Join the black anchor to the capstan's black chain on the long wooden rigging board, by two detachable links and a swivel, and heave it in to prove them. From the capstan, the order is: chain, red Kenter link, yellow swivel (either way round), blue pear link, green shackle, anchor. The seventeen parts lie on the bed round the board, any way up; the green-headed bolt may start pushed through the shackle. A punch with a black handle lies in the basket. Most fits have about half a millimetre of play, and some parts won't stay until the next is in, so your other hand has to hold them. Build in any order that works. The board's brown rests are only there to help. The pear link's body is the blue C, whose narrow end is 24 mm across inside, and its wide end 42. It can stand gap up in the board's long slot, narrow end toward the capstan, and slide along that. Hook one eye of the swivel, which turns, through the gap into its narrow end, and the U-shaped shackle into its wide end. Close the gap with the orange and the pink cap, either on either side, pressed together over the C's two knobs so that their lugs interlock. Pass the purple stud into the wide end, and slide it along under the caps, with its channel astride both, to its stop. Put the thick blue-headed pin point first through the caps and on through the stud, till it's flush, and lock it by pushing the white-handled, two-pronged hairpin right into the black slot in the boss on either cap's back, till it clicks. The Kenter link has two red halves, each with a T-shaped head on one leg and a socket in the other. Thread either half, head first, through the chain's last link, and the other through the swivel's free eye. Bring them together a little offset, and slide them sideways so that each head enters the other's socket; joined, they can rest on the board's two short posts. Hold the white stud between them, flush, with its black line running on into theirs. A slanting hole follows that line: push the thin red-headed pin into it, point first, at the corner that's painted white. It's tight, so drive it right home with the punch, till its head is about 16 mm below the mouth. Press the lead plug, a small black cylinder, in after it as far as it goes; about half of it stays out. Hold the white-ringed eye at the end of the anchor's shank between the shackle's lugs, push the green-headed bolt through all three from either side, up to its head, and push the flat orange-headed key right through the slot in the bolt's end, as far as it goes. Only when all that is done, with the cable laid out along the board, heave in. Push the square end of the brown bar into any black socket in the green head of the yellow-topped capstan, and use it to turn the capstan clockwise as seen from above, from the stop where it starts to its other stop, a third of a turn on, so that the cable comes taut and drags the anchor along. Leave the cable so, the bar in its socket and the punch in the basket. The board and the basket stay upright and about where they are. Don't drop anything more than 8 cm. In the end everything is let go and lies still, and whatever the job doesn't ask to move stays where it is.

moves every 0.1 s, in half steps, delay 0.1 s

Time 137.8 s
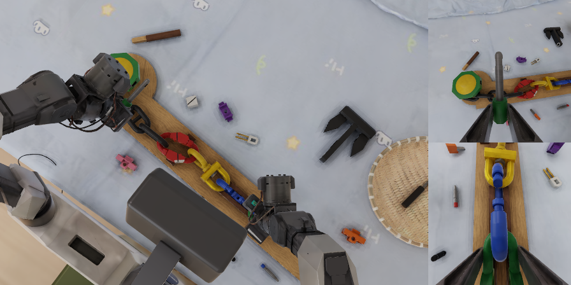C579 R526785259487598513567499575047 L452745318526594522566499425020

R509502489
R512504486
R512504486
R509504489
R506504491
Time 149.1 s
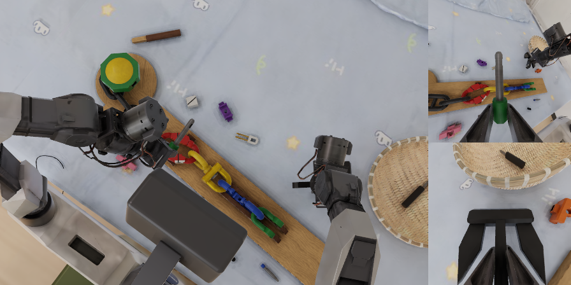C579 R564782273524597505492507401014 L482742288553585495562458433020

R444480380487562502490 L569554395476510490490
R447482387486556498490 L564562394476510495490
R453484395488550494490 L560566392476508498490
R461488409490542493490 L555572393476508498490
R467490420490532493490 L553574392476508498490
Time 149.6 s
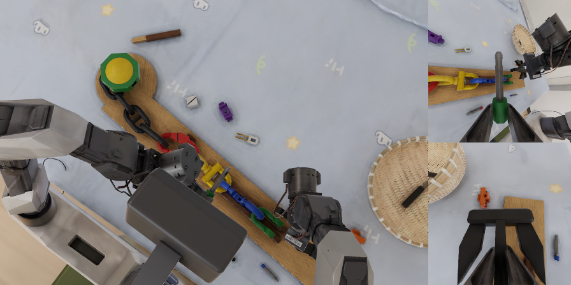C579 R552778248523596485442501418014 L500754263560576475554438443020

R482510451492518493490 L548580396478508501490
R493530470495506496490 L548582396478510501490
R501526484496502498490 L542586402480510503490
R501514484492500499490 L538586410482508503490
R503506488494500499490 L533578429485506503490
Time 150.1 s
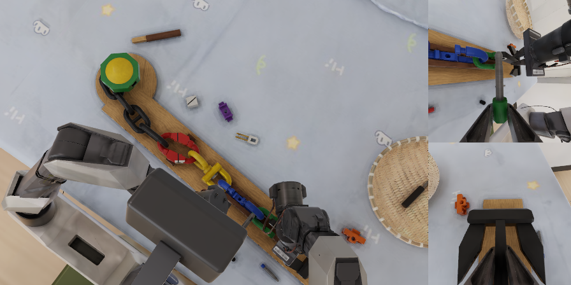C579 R549781242524595481435501424014 L513773238559568456550427454020

R503504490 L526572444487506502490
R504504492 L520560463491504501490
R503504490 L517550475
R502504493 L509528486
R501502494 L505510494
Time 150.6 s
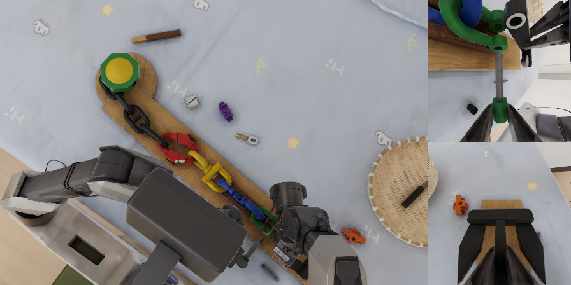C579 R549781242524595481435501424014 L516784231557566451550425456020

hold
L503496500
L502496499
L502496499
hold
hold
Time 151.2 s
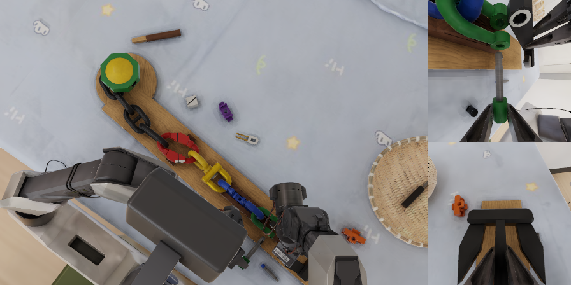C579 R549781241524595480435500424014 L517784231557566451550425456020

R498502497497502500490 L503494500498500501490
R497504492496502501490 L506492501497500502490
R496512498 L507492502
R497518502 L504496502
R498522501
R497520500
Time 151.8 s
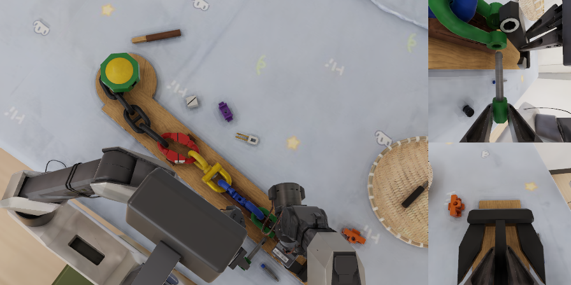C579 R549784241524595478434499425014 L517783231557566450550425457020

R497514500
R497512500
R496514498
R496514498
R496514498
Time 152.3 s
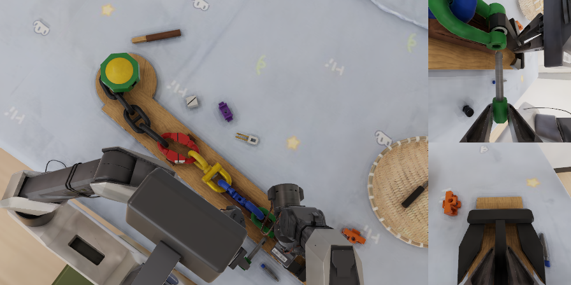C579 R549787240524595478434499425014 L517783231557566450550425457020

R497510500
R497504500
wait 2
R494498499 L497504500
R492496499 L494508502
R493496498 L494508502
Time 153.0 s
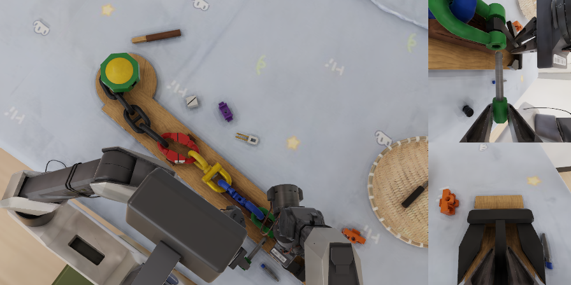C579 R549788240524595478434499425014 L518782231557565450549424457020

R493498498 L494510502
R493498498 L496508501
R493498498 L494506499
R493498498 L494506499
R493498498 L496506498
R494500499 L497504500
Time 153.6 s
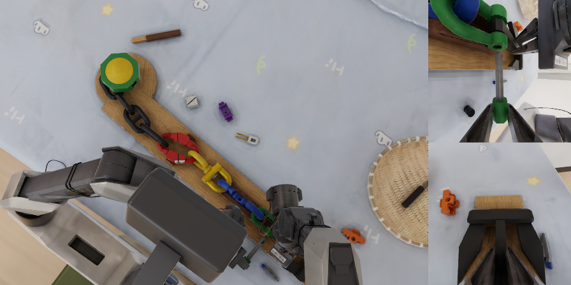C579 R548788240525594478434500425014 L517783231557565450550424458020

R496500498
hold
hold
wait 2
L494502502502508499490
L490502503502514499490
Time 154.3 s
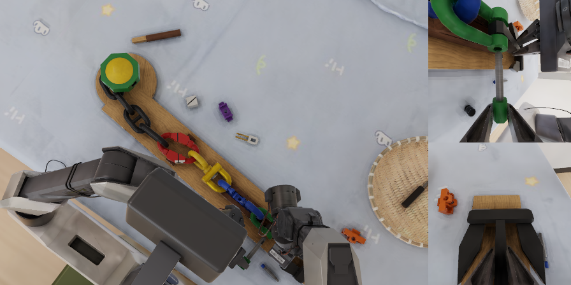C579 R547788239524595477434498425014 L517783231556565449548424456020

L492502506501508502490
L496500505
L501496502
L501494502
L501494502
L501494502
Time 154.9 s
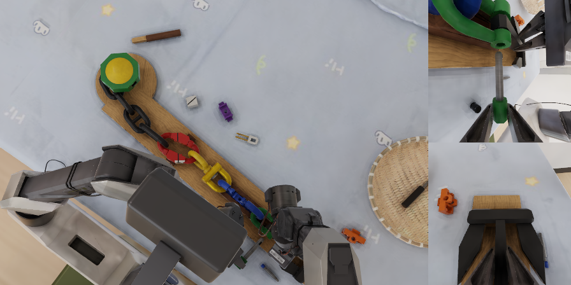C579 R547788239524595478434498425014 L515784231553566447547425454020

hold
hold
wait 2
L505500504
L510500507
L513500508
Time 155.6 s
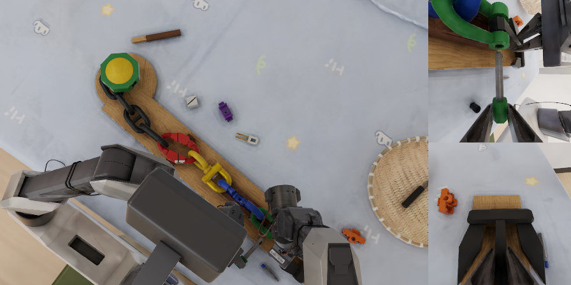C579 R547788239524595478434498425014 L515784232553567447547425453020

L516500508
L513502511
L509502509
L510502507
L513502508
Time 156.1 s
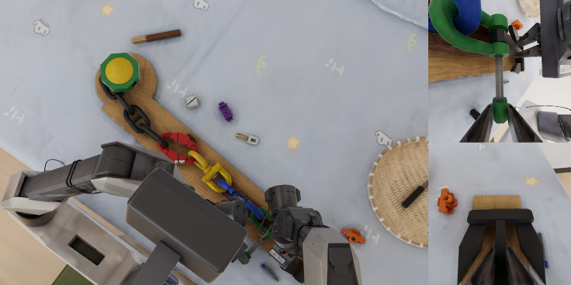C579 R547788239524595478434498424014 L517783234553566447547425454020

L510502507
L510502507
L511502509
L510502507
L510502507
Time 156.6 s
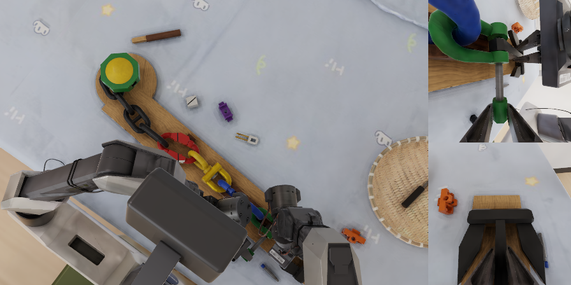C579 R548788239524595477434498425014 L519783236553566447547425454020

L511502509
L511502509
L514502512
L515502514
L517502513
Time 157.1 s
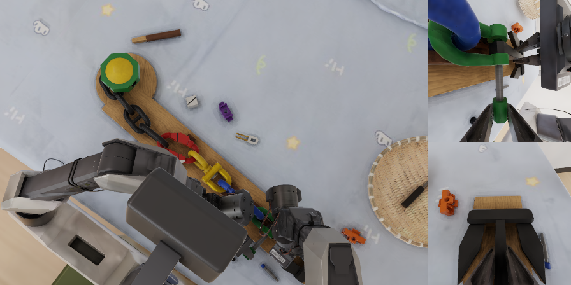C579 R548788240525594478434499425014 L520783237552566446547425454020

R496500501 L519502516
L518502514
L511502509
L510502507
L511502509
